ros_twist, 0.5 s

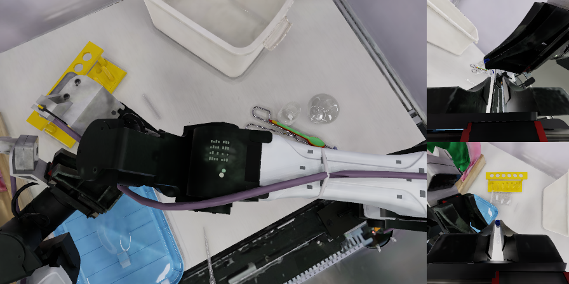R 321 89 274, 69 41 -59, 50 -86 0, 11. L 278 97 250, 23 -96 14, -64 -4 77, 33. Camera 156 9 757, 18 -10 -98, -47 -88 1

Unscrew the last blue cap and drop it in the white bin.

right_twist: {linear: {x: 0.000, y: 0.001, z: 0.000}, angular: {x: 0.00, y: 0.00, z: 0.00}}
right_gripper: {position: 0.000}
left_twist: {linear: {x: 0.007, y: -0.024, z: 0.003}, angular: {x: 0.00, y: 0.00, z: 0.00}}
left_gripper: {position: 0.034}
